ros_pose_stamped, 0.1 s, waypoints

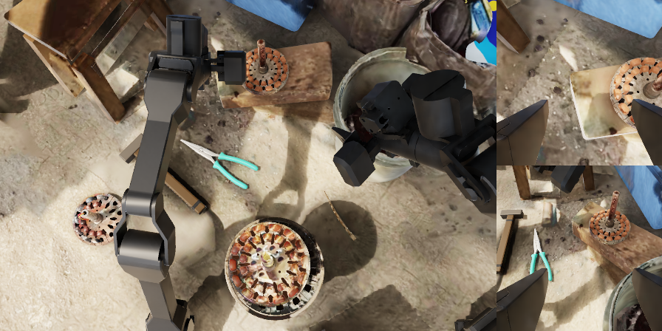R 348 -26 359, 54 58 -61, 73 -68 -1, 57. L 543 240 224, 67 -6 -74, -6 -100 3, 56. Camera 75 86 980, 30 8 -95, 2 -100 -8
right_pose: {position: {x: 0.3476, y: -0.0259, z: 0.3590}, orientation: {x: -0.825, y: -0.354, z: -0.402, w: 0.181}}
right_gripper: {position: 0.0572}
left_pose: {position: {x: 0.5427, y: 0.2400, z: 0.2239}, orientation: {x: 0.933, y: -0.023, z: 0.357, w: 0.022}}
left_gripper: {position: 0.0565}

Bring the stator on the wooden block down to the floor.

right_pose: {position: {x: 0.3481, y: -0.0257, z: 0.3583}, orientation: {x: -0.825, y: -0.357, z: -0.399, w: 0.182}}
right_gripper: {position: 0.0574}
left_pose: {position: {x: 0.5703, y: 0.1369, z: 0.2147}, orientation: {x: 0.908, y: -0.146, z: 0.389, w: 0.062}}
left_gripper: {position: 0.0567}
